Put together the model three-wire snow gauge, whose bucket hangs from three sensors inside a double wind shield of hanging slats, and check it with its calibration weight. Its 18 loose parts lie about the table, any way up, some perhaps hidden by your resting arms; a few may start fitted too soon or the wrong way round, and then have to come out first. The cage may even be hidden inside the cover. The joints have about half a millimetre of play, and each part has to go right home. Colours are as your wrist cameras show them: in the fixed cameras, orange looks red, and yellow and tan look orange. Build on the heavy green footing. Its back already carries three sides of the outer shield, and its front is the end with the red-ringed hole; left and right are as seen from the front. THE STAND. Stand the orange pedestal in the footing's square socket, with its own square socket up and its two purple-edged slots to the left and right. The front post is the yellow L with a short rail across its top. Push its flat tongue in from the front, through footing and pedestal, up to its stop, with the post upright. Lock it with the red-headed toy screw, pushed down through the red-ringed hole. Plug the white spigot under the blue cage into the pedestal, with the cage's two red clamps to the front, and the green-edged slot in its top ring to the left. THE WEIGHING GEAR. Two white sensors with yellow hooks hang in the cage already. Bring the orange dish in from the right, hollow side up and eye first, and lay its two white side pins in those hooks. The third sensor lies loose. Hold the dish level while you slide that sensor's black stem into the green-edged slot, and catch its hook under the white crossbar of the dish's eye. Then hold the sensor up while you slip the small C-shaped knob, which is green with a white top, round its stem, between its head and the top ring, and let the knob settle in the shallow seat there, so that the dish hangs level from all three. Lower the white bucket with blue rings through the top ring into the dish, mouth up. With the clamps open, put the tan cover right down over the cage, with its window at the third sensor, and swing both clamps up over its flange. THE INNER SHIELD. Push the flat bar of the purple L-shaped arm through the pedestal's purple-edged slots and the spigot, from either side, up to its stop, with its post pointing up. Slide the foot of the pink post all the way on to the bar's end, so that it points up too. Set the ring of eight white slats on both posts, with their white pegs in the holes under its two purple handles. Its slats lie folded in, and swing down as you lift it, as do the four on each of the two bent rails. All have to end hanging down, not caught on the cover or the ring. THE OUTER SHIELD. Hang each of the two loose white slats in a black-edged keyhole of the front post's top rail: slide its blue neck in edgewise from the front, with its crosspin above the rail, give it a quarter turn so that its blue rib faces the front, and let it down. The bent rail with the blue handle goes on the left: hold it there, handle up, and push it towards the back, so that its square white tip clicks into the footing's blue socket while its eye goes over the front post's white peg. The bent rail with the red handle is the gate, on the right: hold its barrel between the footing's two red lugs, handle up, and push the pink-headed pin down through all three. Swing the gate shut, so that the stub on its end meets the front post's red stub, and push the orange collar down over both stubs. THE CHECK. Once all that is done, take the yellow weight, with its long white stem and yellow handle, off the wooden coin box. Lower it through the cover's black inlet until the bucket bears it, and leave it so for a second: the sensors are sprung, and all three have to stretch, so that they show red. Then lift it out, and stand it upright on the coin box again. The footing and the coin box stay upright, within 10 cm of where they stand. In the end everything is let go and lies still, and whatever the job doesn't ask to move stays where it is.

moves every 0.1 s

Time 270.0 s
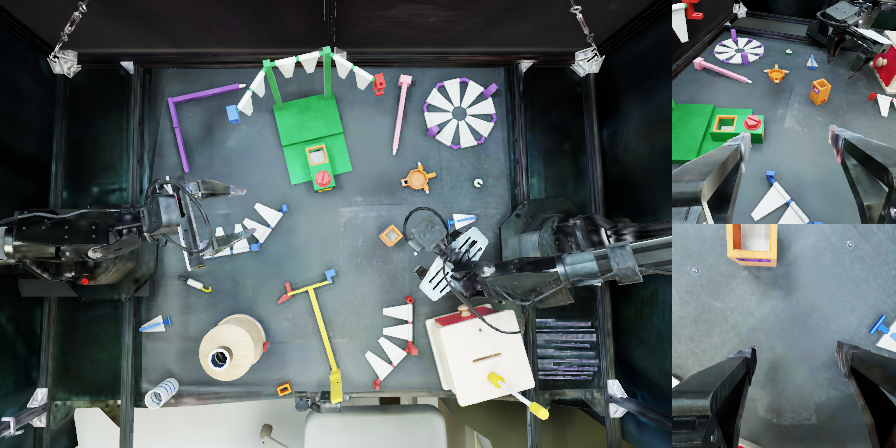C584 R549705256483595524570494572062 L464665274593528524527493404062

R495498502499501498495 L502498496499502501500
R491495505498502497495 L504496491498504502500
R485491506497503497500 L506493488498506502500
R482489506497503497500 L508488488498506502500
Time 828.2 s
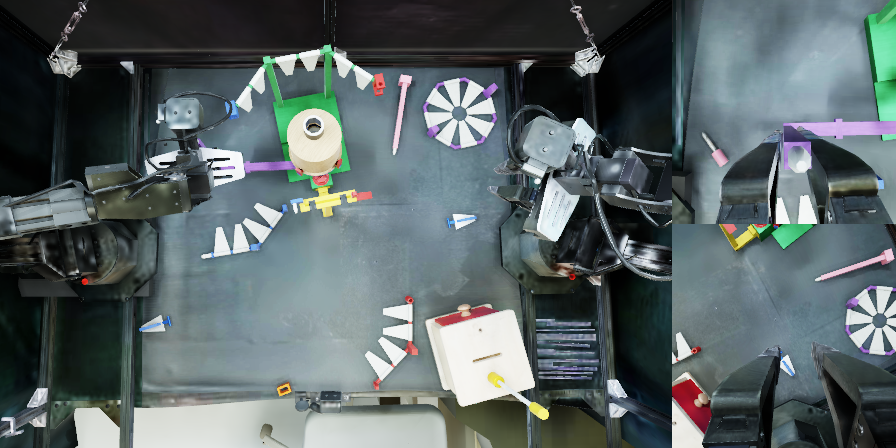C584 R556643282453585523541498591024 L440682302490586549599506510010

R496501505 L498508500502497501491
R496501505 L497508499502497501491
R496501505 L497508499501497501491
R497500504 L497508499501497501491
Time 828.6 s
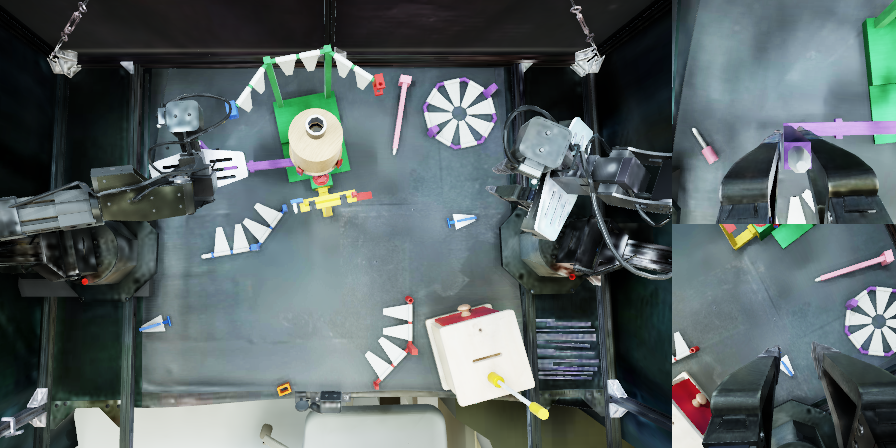C584 R556643283454586523540497592024 L441683301490586550599503515010

R498500503 L497508500501497501491
R499499502 L498508499501497501491
R499499501 L497508499501497501491
R500498501 L497508499502497501491
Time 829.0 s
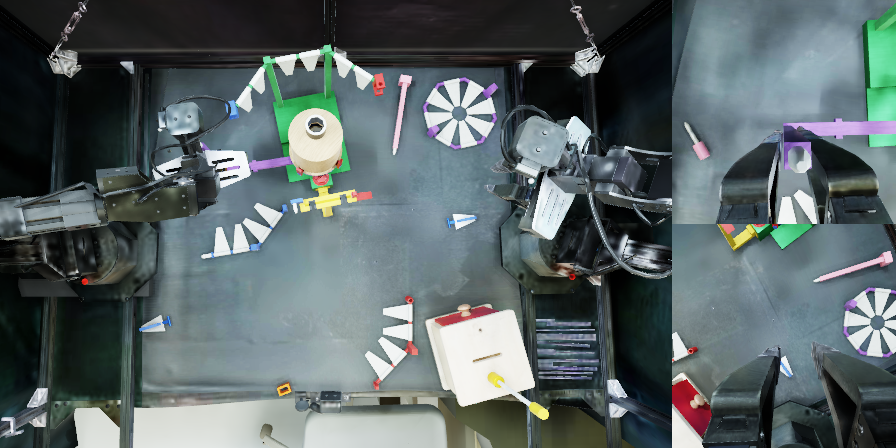C584 R555643283454586523540497592024 L442684301490586549598500520010

L497507500
L496506500
L494505501
L494505501501501503491
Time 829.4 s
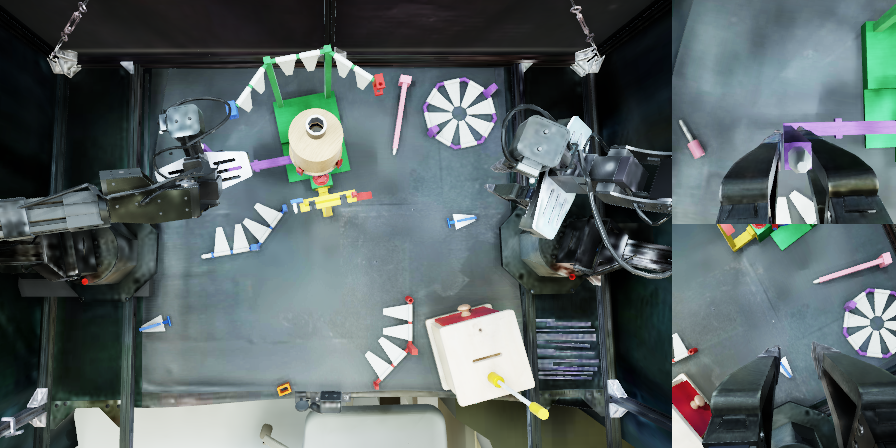C584 R555643283454585523540497592024 L443685301490586550598499521010

L494505501500501503491
L493505501500501503491
L494504500
L496503500
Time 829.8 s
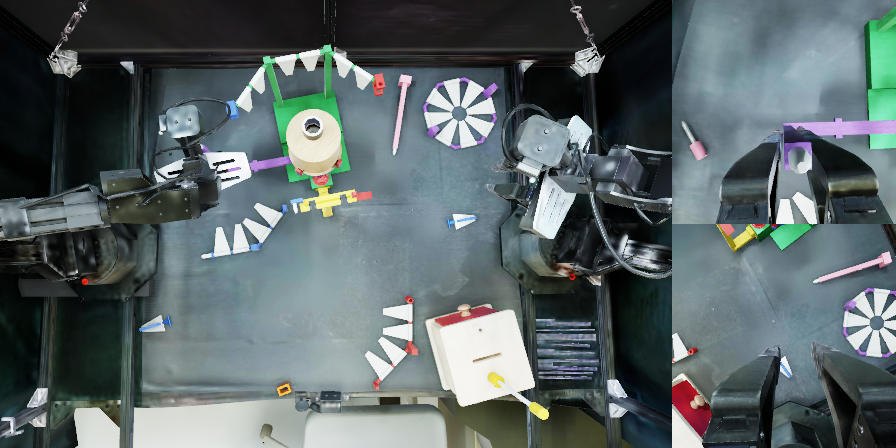C584 R555643283454585523540497592024 L442685301490586550598500521010

L497502501
L498502500
hold
hold
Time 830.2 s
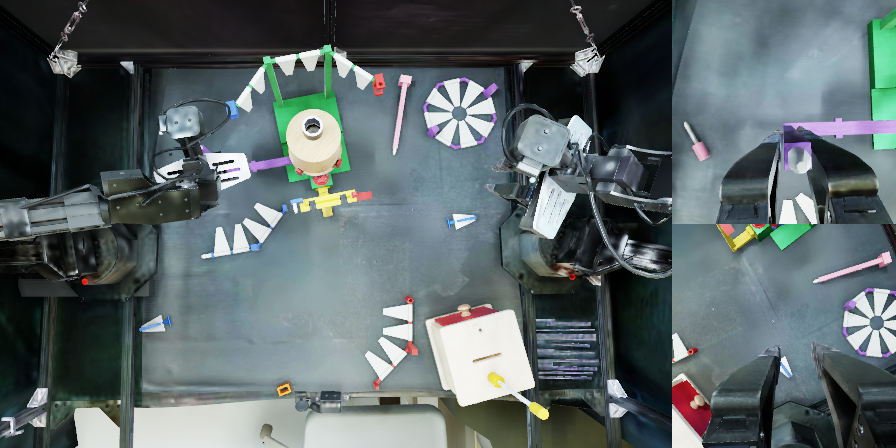C584 R555643283454585523540497591024 L441686301489586550598501520010

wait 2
L503499501502499500491
L506499502504498501491
L507498502504497500491
L508496501503498499491
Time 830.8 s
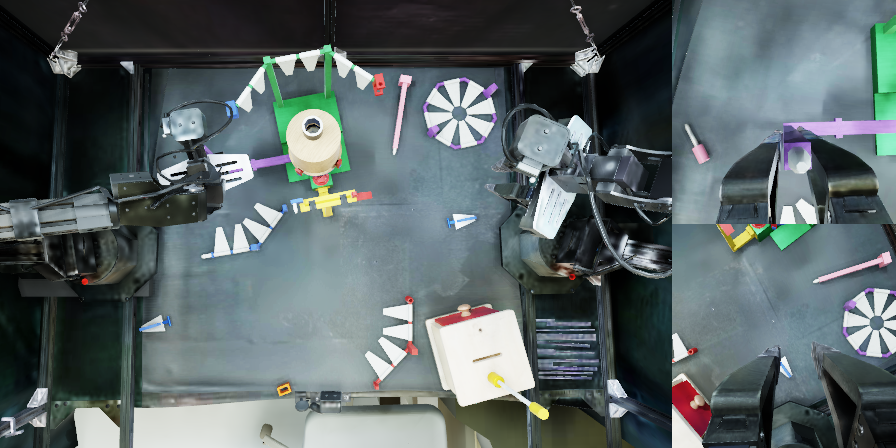C584 R555643283454585523540497591024 L442687301486584552598503522010

L506496501
L506496501
L505496500
L505496500
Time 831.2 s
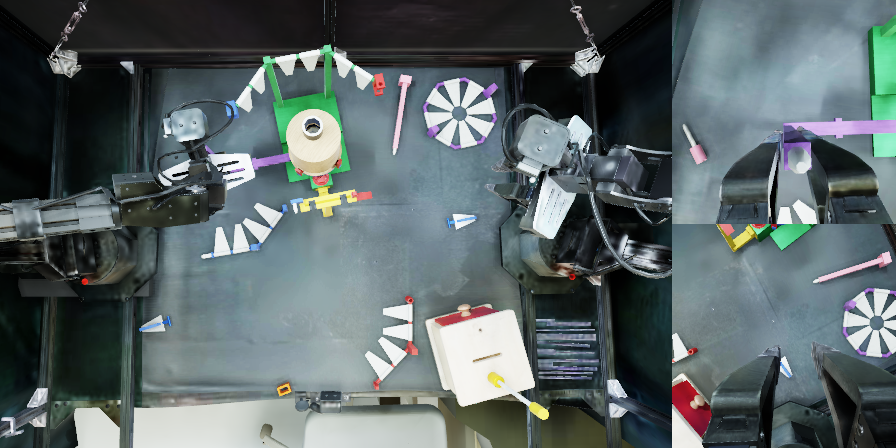C584 R555643283454585523540497591024 L442686301486584553597502522010

L503497500
L502498500
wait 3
L501499500
L503499500
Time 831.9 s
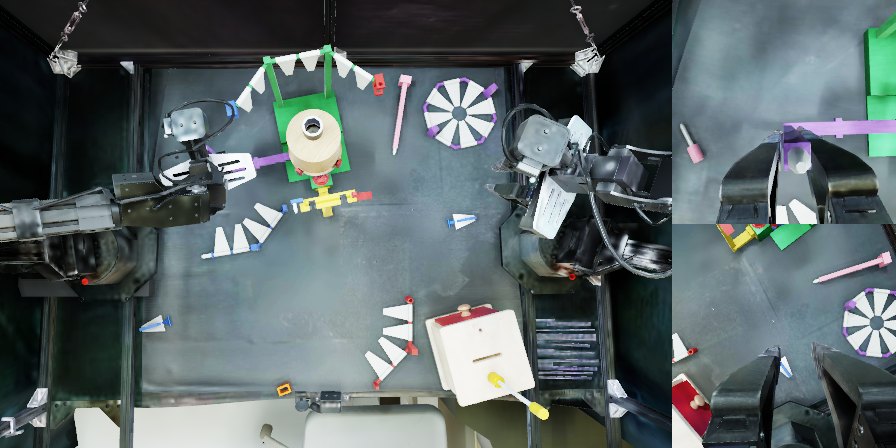C584 R555643283454585523540497591024 L443685301487584553597501523010

L503499499
L501500500
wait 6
L501501500
L502501499
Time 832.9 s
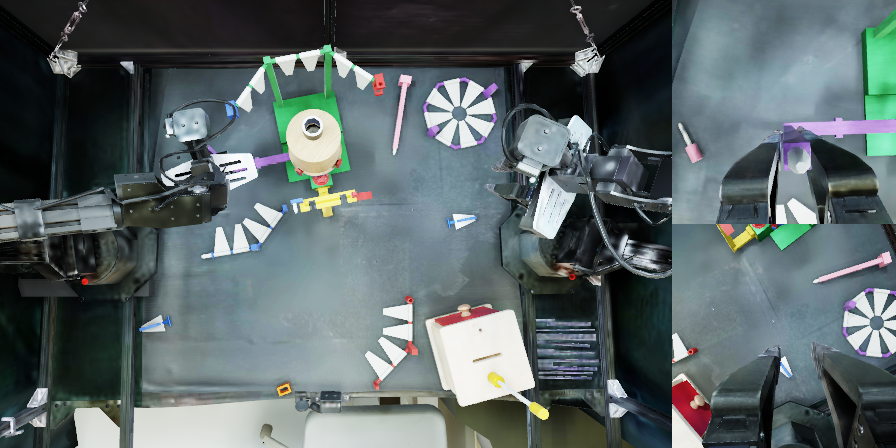C584 R555643283454585523540497591024 L444685301487583553597501523010

L502500500
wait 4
L501500500
L503499500
L502500500
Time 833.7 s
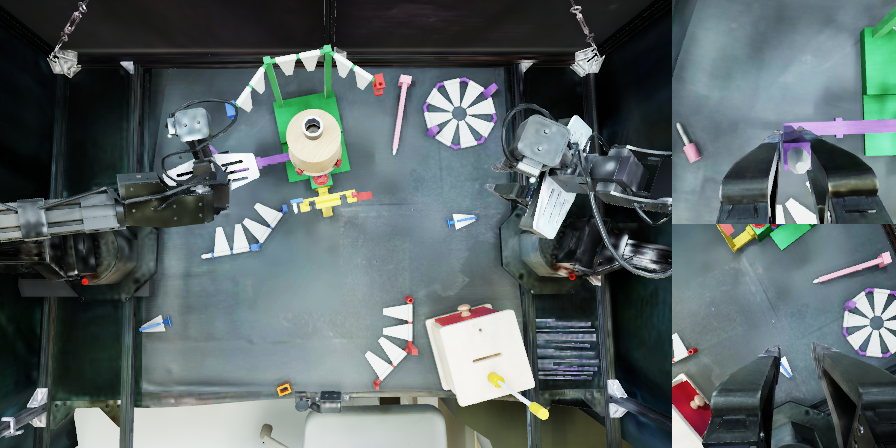C584 R555643283454585523540497591024 L444686301487584553597501523010

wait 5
L502499500
L502499500
hold
hold
hold
L502500501
L503500501
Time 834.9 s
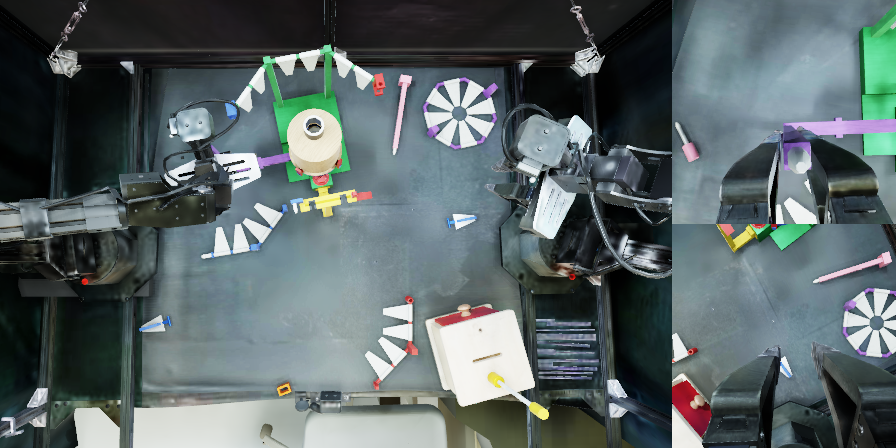C584 R555643283454585523540497591024 L445686301486584553597501523010

hold
hold
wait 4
L503499501
L506499501
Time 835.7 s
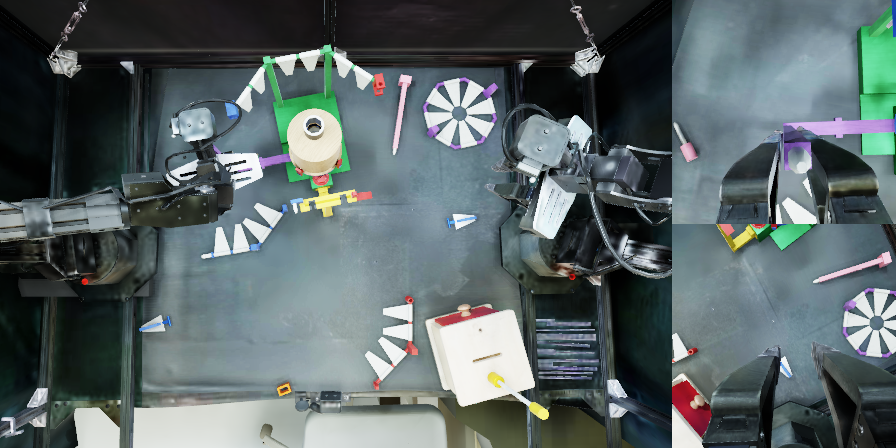C584 R555643283454585523540497591024 L446686301486584553597501523010

L507499501
L507500502
L508500502
L506500502
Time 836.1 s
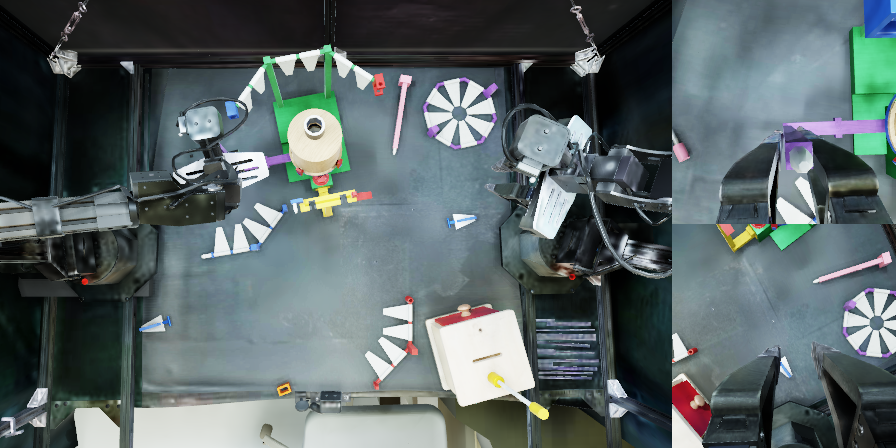C584 R555643283454585523540497591024 L448685302487584553597501522010

L506500502
L507500502
L506500502
L506500502
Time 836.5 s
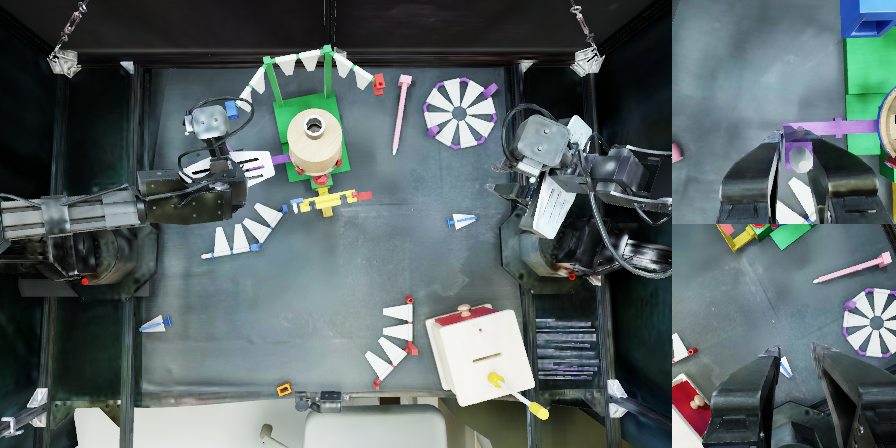C584 R555643283454585523540497591024 L451686303487583553597501522010

L507500502
L506500502
L506500502
L507499503
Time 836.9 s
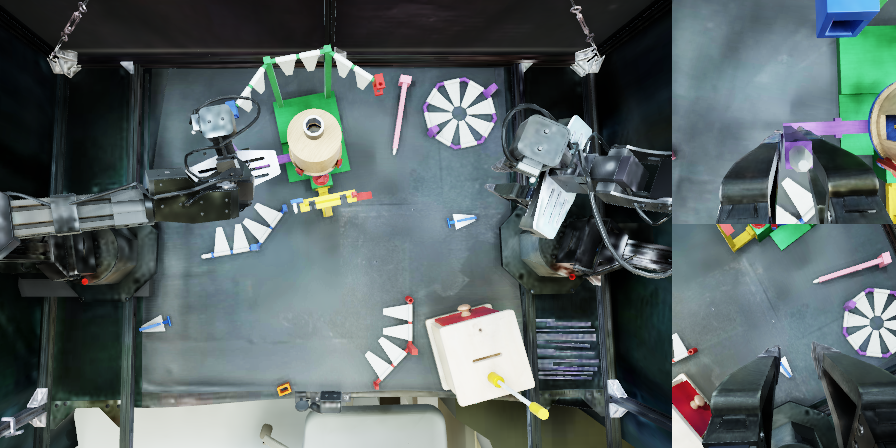C584 R555643283454585523540497591024 L454686303487583553597501522010

L506500502
L507499502
L507499503
L505500502
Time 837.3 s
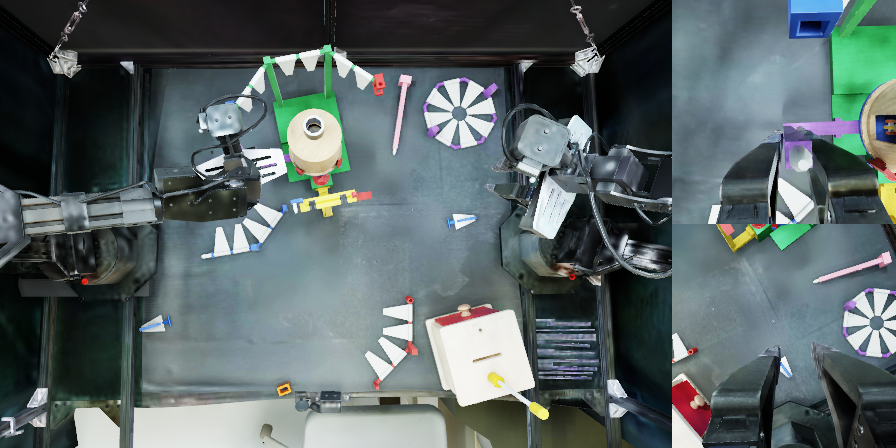C584 R555643283454585523540497591024 L456686304487583553597501522009

L506499502
L507499503
L506499502
L506500502
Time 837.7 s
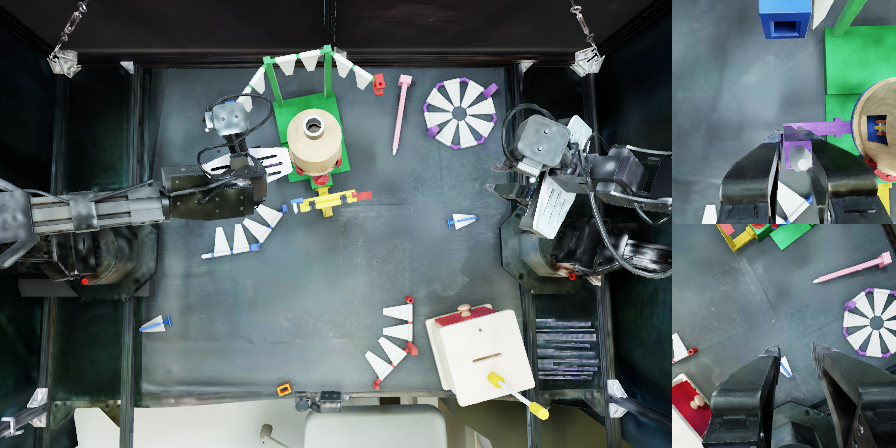C584 R555643283454585523540497591024 L459686304486583553597501522009

L507499503
L507499503
L507499503
L507499503
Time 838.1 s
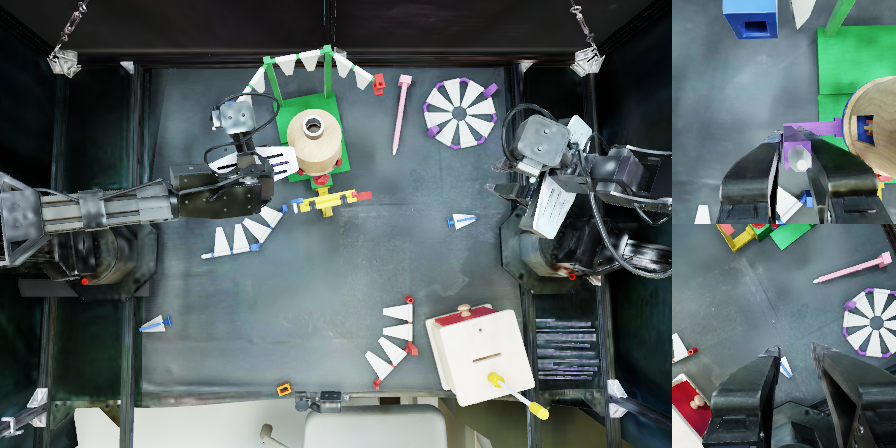C584 R555643283454585523540497591024 L461686305487583553597501522009

L506499503
L506499503
L506499503
L505499503
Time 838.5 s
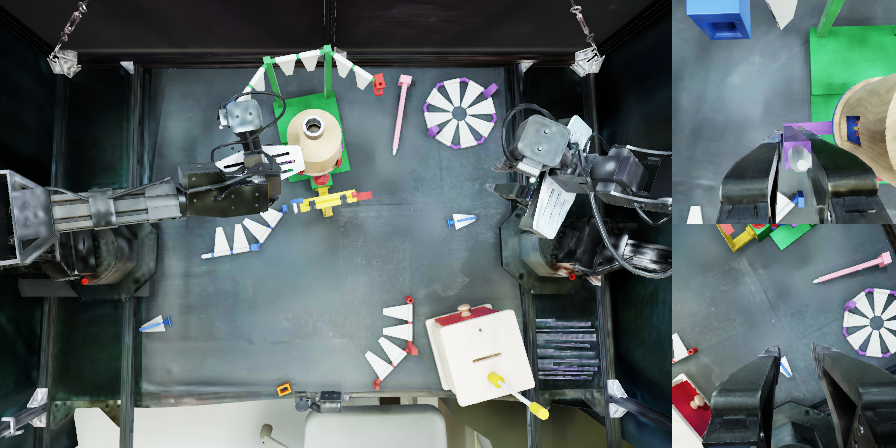C584 R555643283454585523540497591024 L464686305487583554598501522009

L505499503
L506499503
L505499503
L505499503
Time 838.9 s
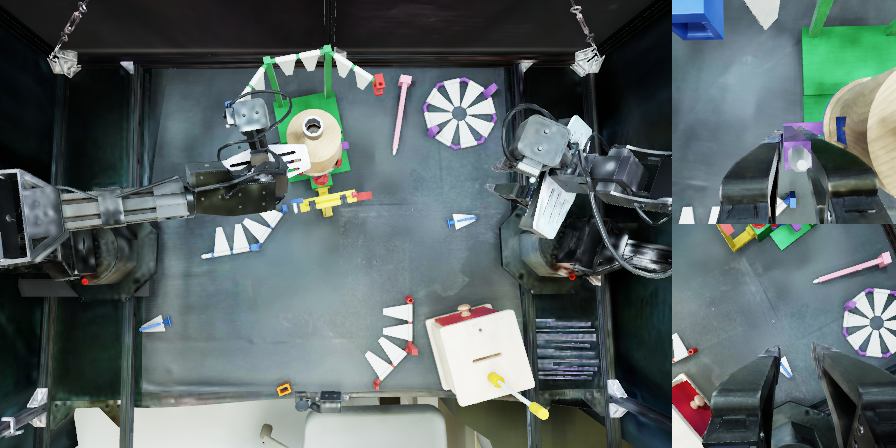C584 R555643283454585523540497591024 L466686306487583554597501522009

L506499503
L505499503
L505498502
L506497502500501499491
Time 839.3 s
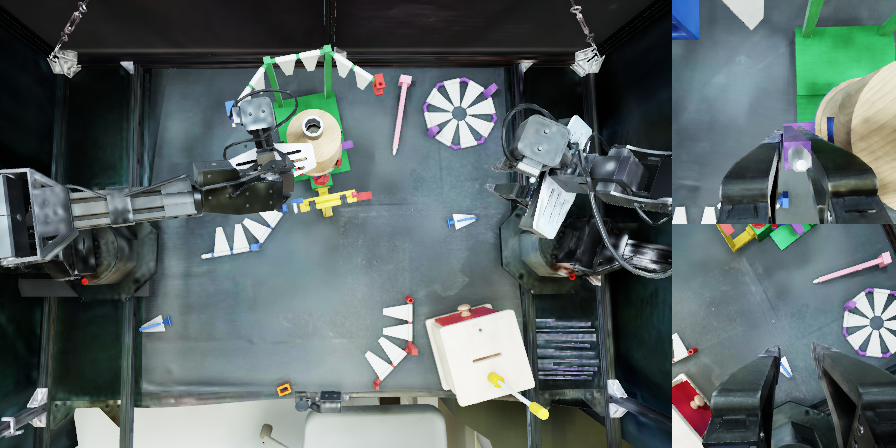C584 R555643283454585523540497591024 L469686306487583554597501522009

L505497502
L503498503
L502498502
L501497502
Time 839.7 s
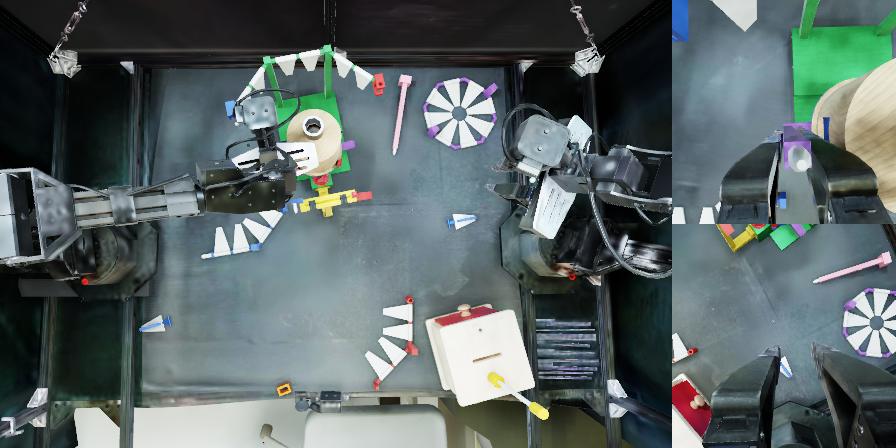C584 R555643283454585523540497591024 L469686307487583554598501522009

L500498501
L501498501
L501498501
L500498501
L500498501
L501498501
L501498501
L500498501
L500498501
L500499501
L501500500
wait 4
L501500501500500500514
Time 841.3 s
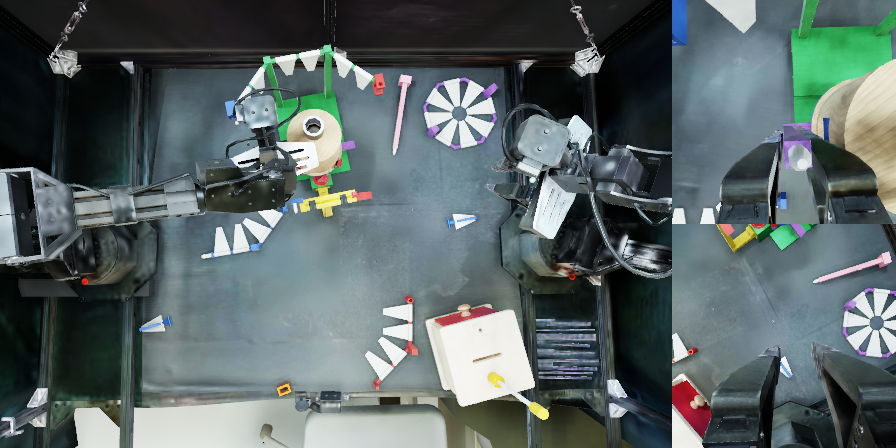C584 R555643283454585523540497591024 L470686307487583554598501521010

L501500501500500500505
hold
L498502499
L499502499
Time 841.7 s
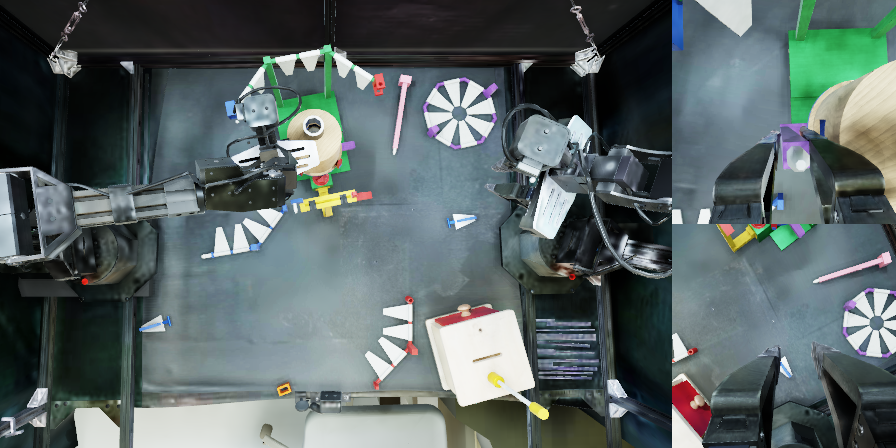C584 R555643283454585523540497591024 L470686307488583554598501521015

L499502499
L499502499
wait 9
R498504505502498497500
R496507509504496495500
R495510512505495493500
R496509513506495493500
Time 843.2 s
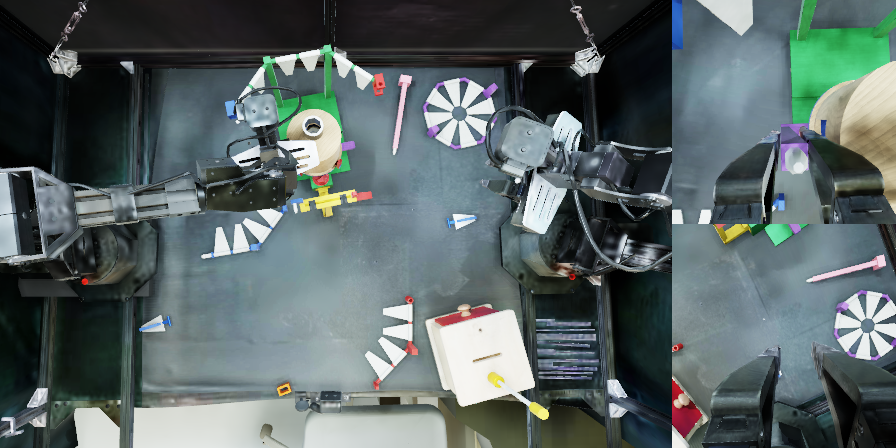C584 R554646286458587525535490593024 L470686307487583554598501522014

R496508513506494493500
R496508514505494493500
R496508514505494493500
R496508513505495493500
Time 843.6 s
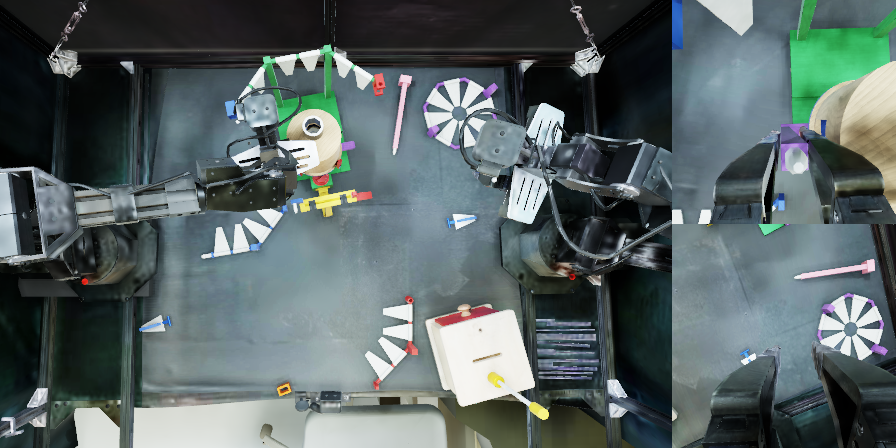C584 R553650290465589528526481595024 L470686307487583554598501522014

R496507512505494493500
R496508513505494493500
R496508513504494493500
R497507512504494493500
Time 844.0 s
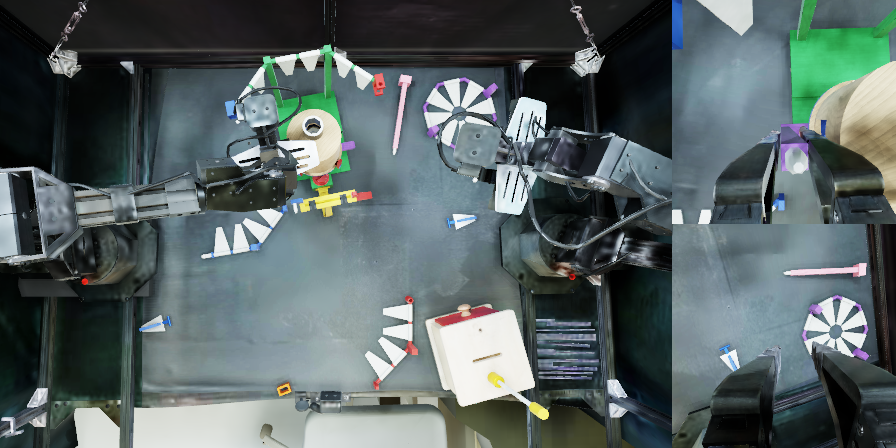C584 R552653294470591530517474595024 L470686307487583554598501522014

R497507512504494493505
R497508513504494493505
R497508514504493493500
R498507512504494493500
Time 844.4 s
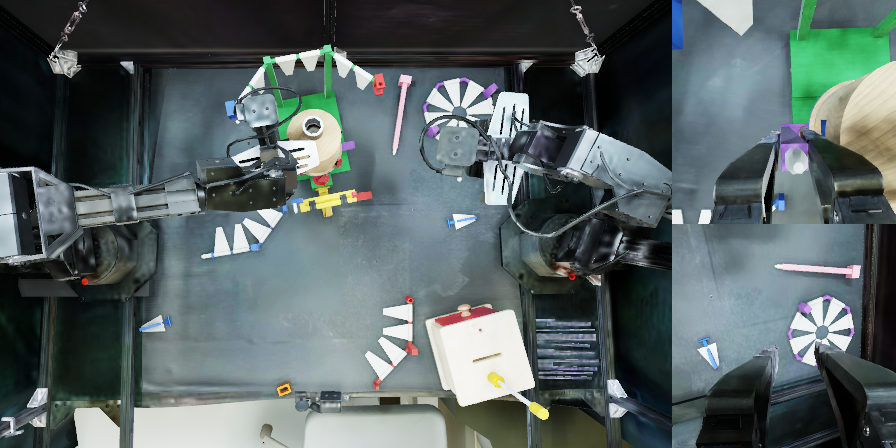C584 R551657298477592532505468595028 L470686307487583554598501522014

R498507512504494493500
R498507512503493493500
R498508513503493493500
R499507512503495494500
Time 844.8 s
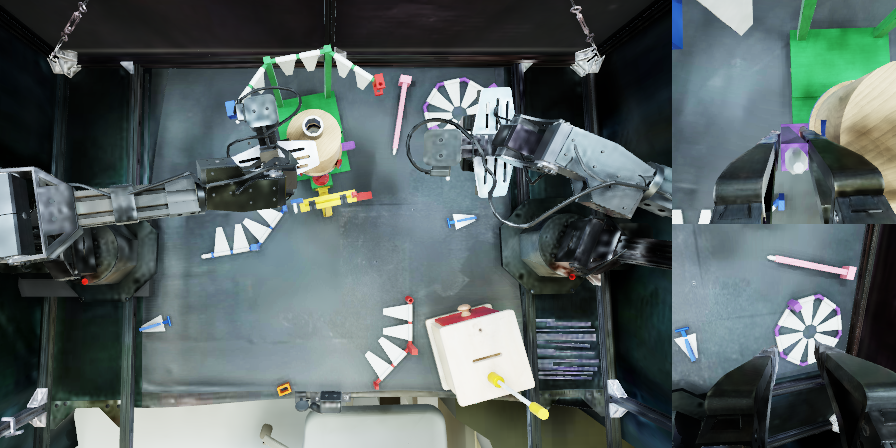C584 R550661302483593534493465593028 L470686307487583554598501522014

R499507511503494493500
R499508512503493493500
R499508513503493492500
R499506511503494493500
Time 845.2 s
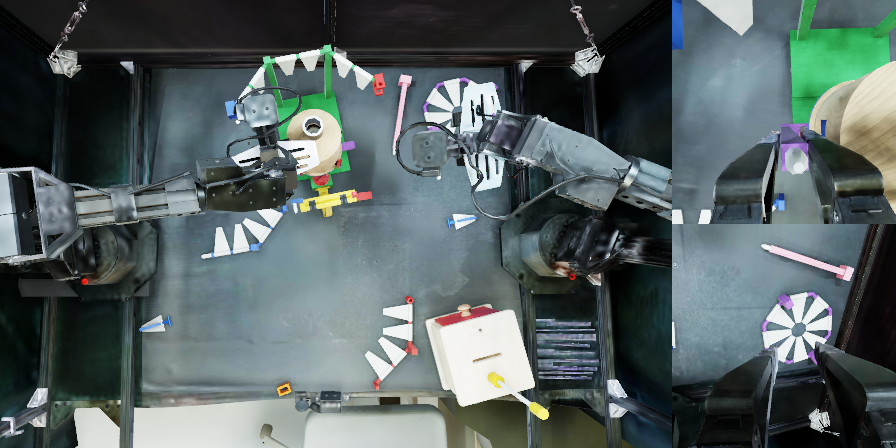C584 R550665306489593536481463591028 L470686307487583554598501522014

R499507511502494493500
R500508511502493493500
R500509512502493492500
R500506511502494494500
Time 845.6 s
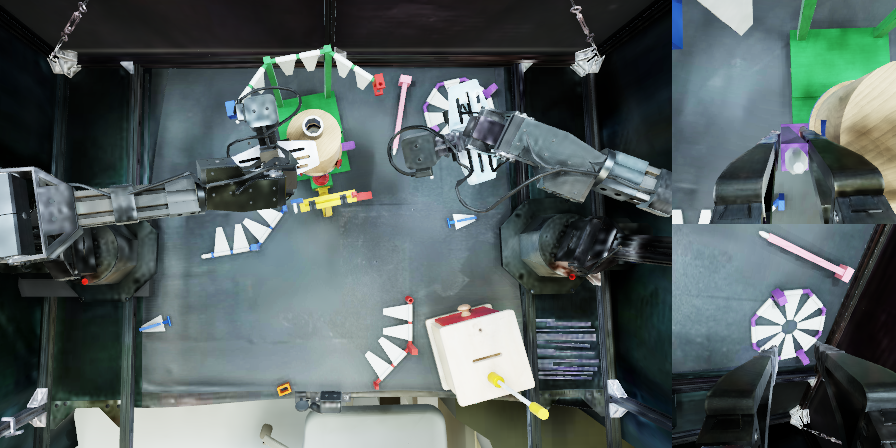C584 R550669310495593537470463588028 L470686307487583554598501522014

R500507510502493494505
R501507512502493493505
R501509512502492492500
R501507510501494493500
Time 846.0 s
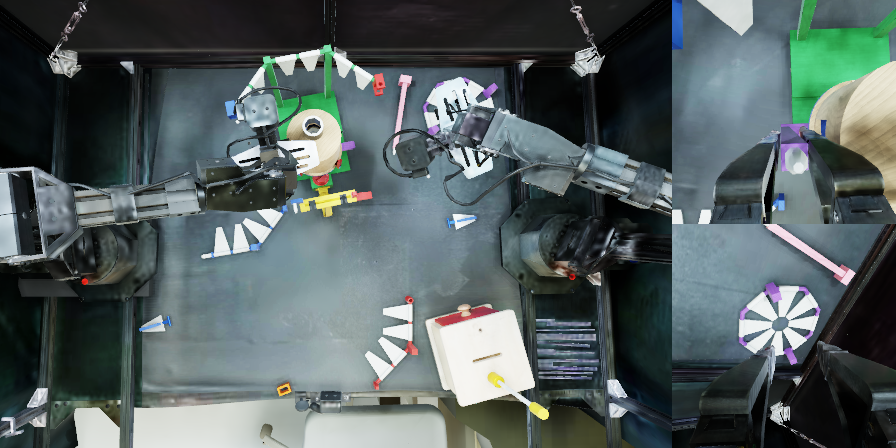C584 R550673313500592538458465584032 L470686307487583554598501522014

R501507510501494493500
R501507511501493493500
R501508511501492492500
R501506510501494494500
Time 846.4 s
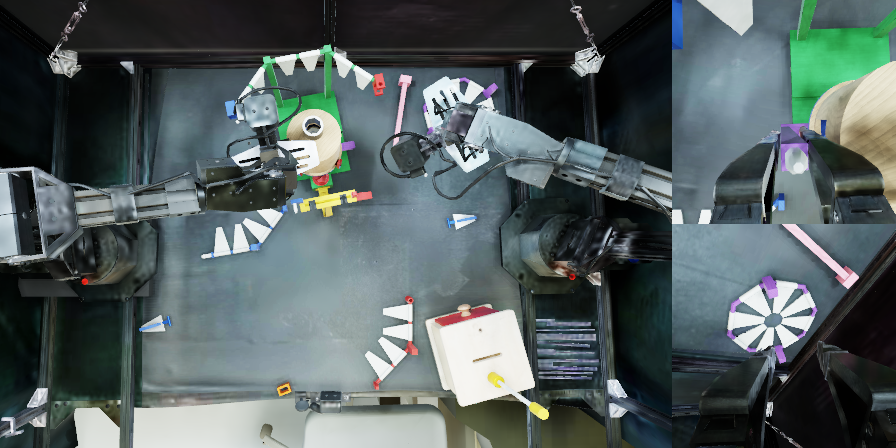C584 R550677316506592539447470579032 L470686307487583554598501522014

R501507509501494494500
R502507510501493493500
R502509511500492491500
R502506510500494493500
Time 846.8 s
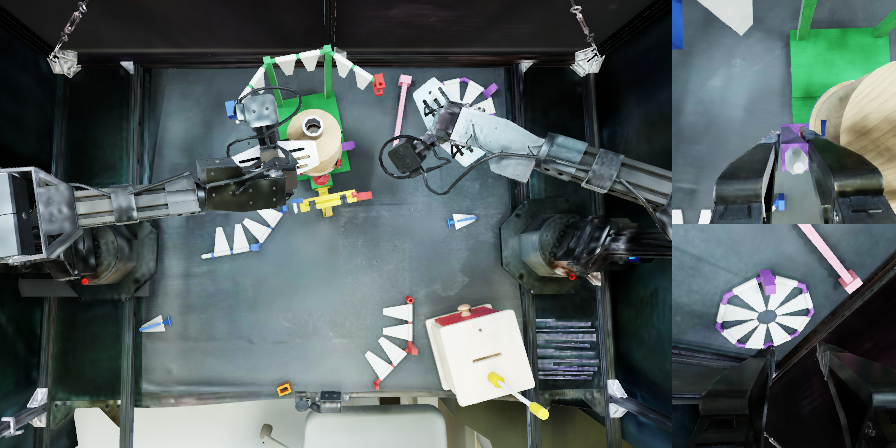C584 R551681320511591540437475574032 L470686307487583554598501522014

R503507509500494494500
R503507510500493493500
R503509511500492492500
R502506509500494493500
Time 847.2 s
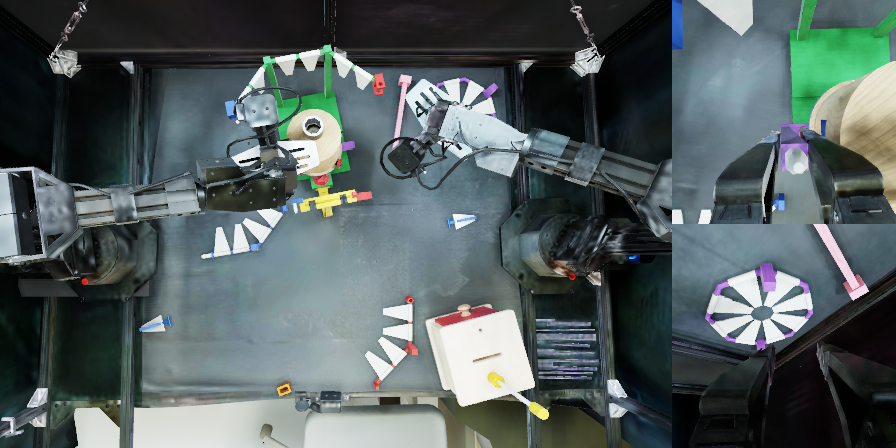C584 R551685323516590540428482568032 L470686307487583554598501522014

R502506509500493494500
R503507509499492493500
R504509510499492492500
R504507508500494493500
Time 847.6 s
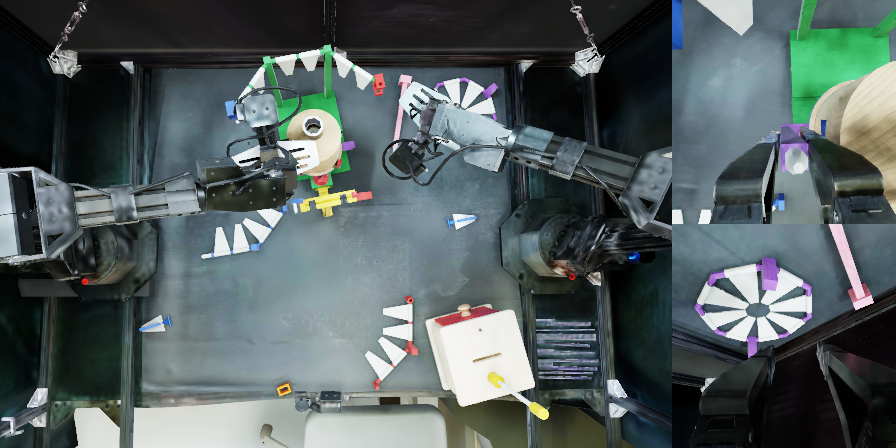C584 R552689326521589541421491560032 L470686307487583554598501522014

R503506508500494493505
R503507509499492493505
R504509510499492492500
R504506508499494494500
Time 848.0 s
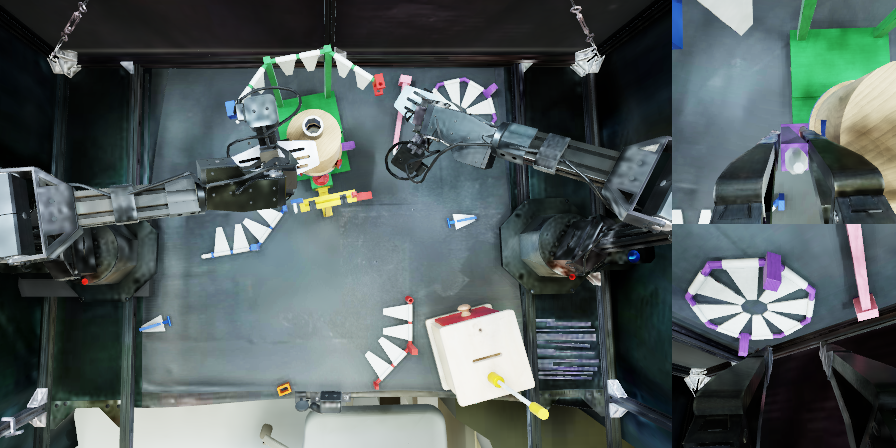C584 R553693328525587541415499553037 L470686307487583554598501522014

R504506508499494494500
R503507509499493493500
R504509510498492492500
R503506509499493493500
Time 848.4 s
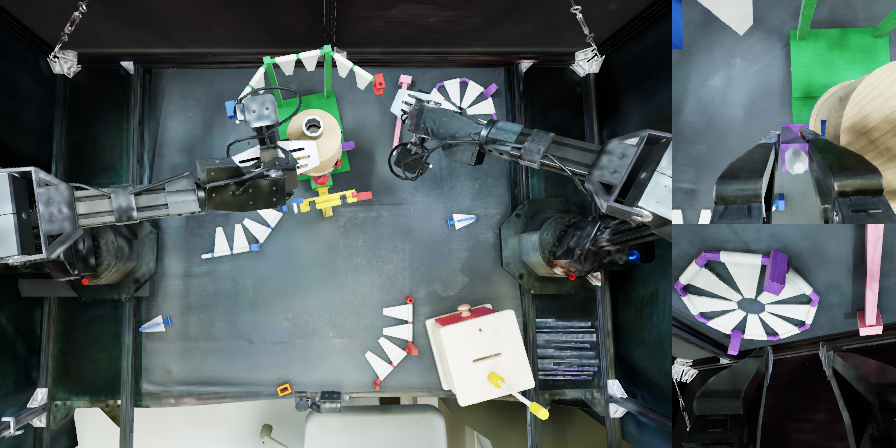C584 R554698331529586542411509544037 L470686307487583554598501522014

R501505510500493495500
R500505511500492496500
R499506512500491496500
R499507513501492496500
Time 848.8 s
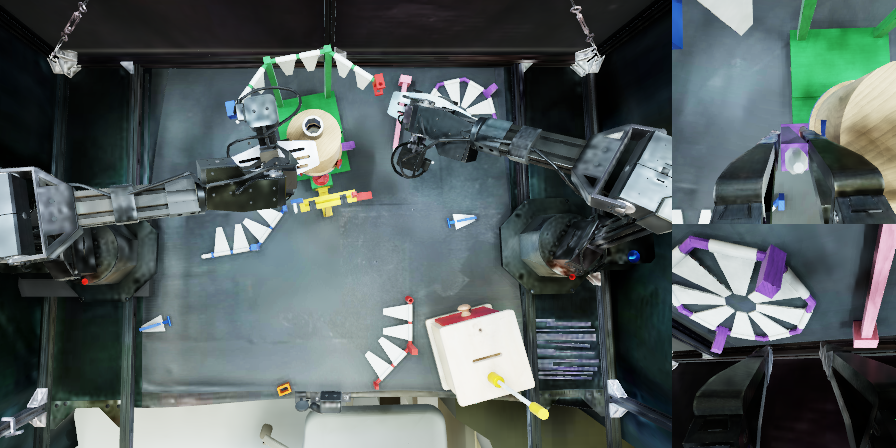C584 R554702334530585544407514535037 L470686307487583554598501522014

R499504510501494497500
R495501510502494499500
R492498511503494501500
R490498512503494502500
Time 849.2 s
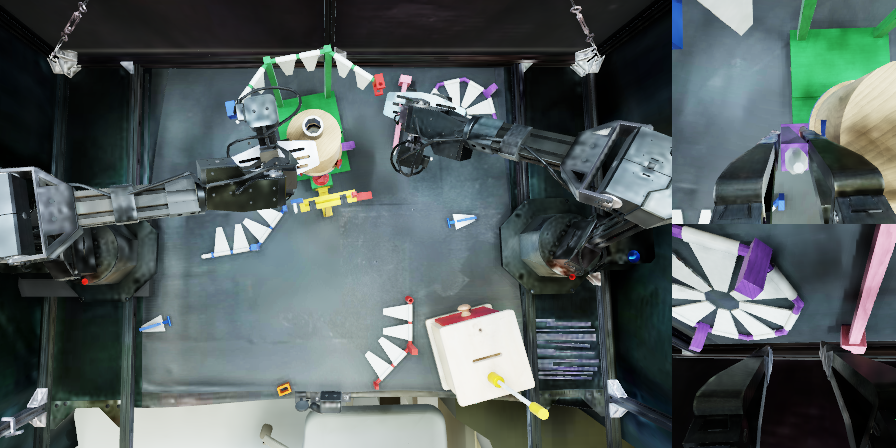C584 R551704338527584548405515528037 L470686307487583554598501522014

R491498512503495503500
R492498512503495503500
R493497511503495502500
R493497510503496502500
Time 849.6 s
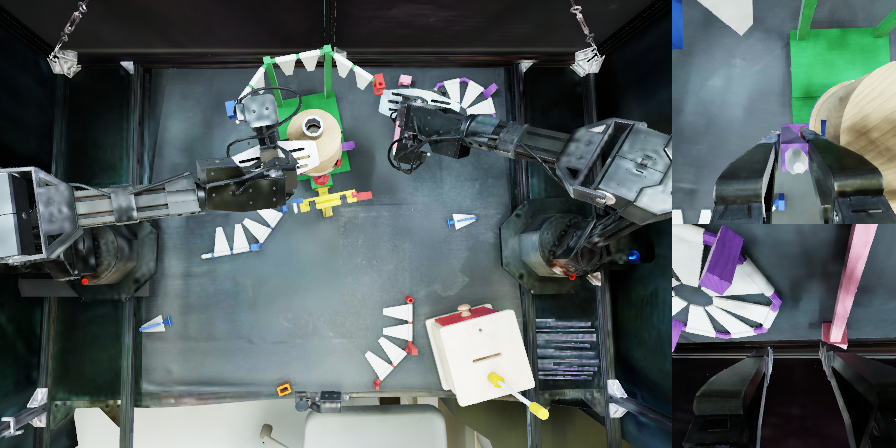C584 R548705341522583551403511523037 L470686307487583554598501522014

R494496508503497502500
R493494507503497503500
R494494506503497503500
R495494506503498503500
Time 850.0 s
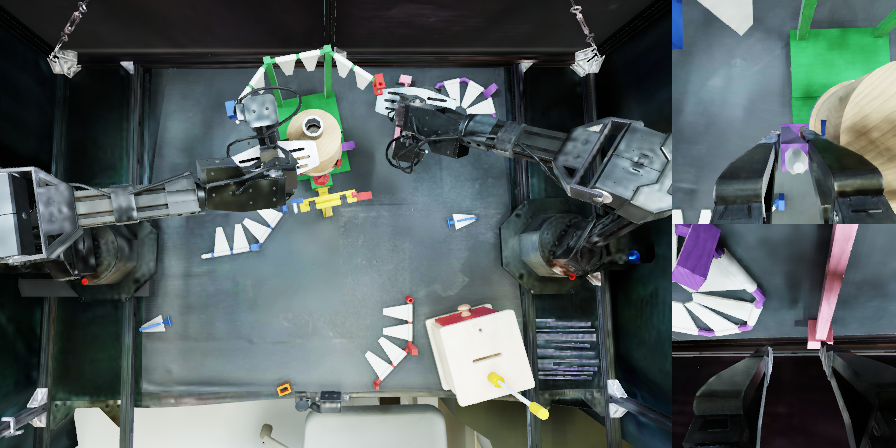C584 R545706343517583554402508519037 L470686307487583554598501522014

R496495505502499502500
R497494505502499502500
R497494505502499502500
R496493505502499502500
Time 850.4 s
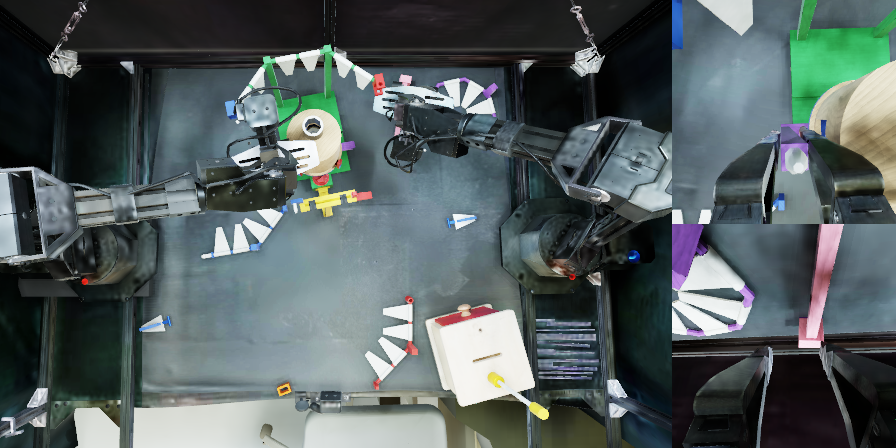C584 R543706344514582555402506517037 L470686307487583554598501522014

R497493505502499502500
R498494504502499502500
R498494504502499502500
R498494504502499502500
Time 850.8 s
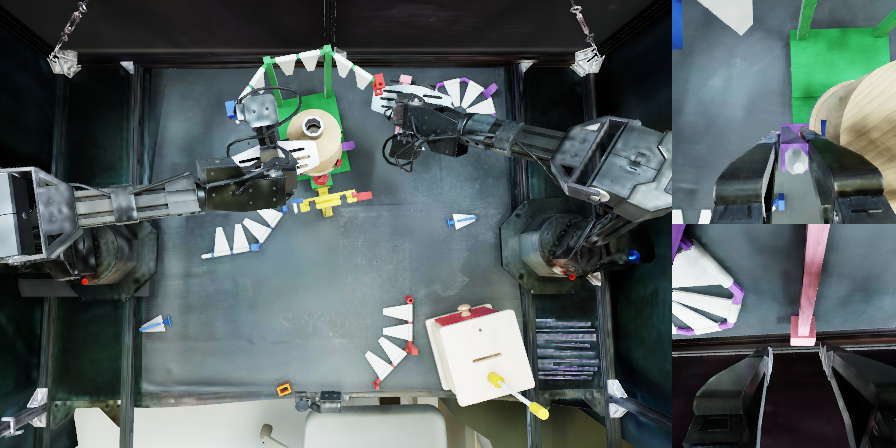C584 R541706345512582556401504515037 L470686307487583554598501522014

R498494504502499502500
R498494504
R498494504502500502500
R498494505502500503500
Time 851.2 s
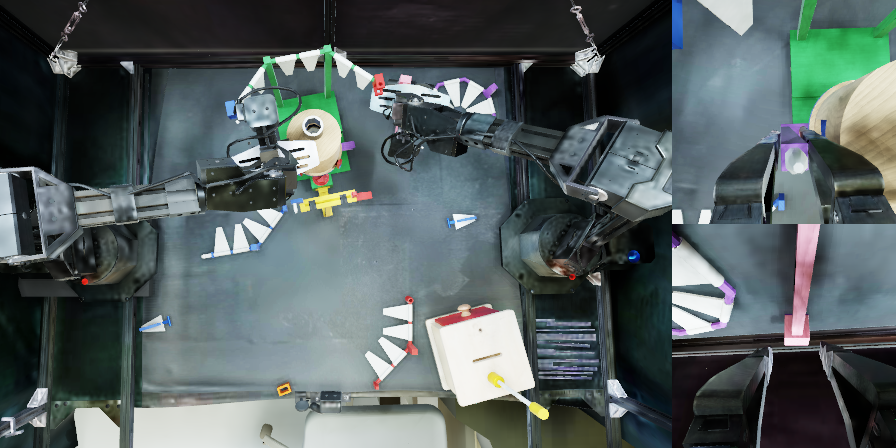C584 R540706346509582557401502513037 L470686307487583554598501522014

R498494504502499502500
R499494503
R501494502
R501493502
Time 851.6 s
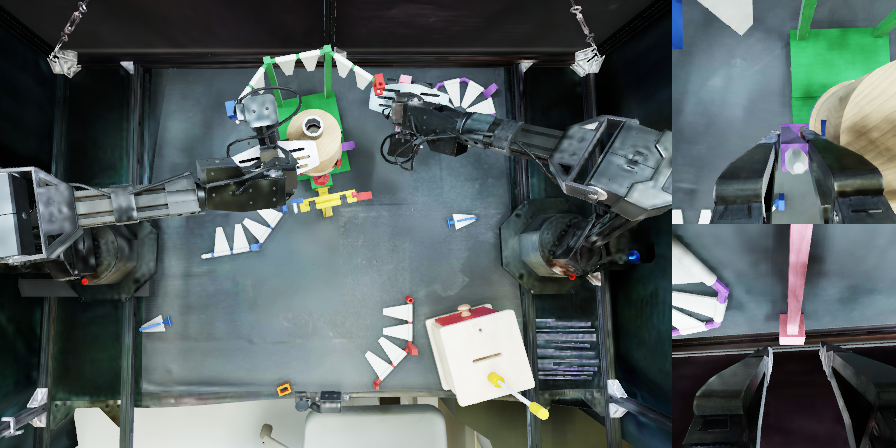C584 R539706347508581558401501512037 L470686307487583554598501522014

R502494501
R502494501
R501494501
R501494501
R501495500
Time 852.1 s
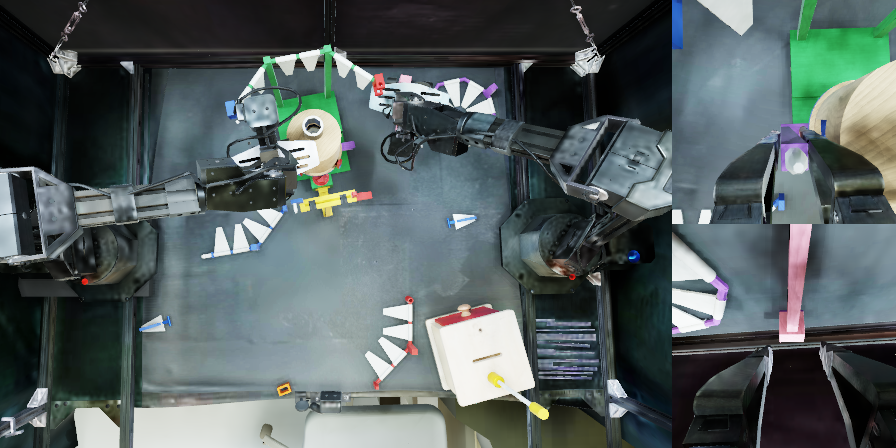C584 R539705347508581558401501512037 L470686307487583554598501522014

R500496500
hold
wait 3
R501504503
R502507505
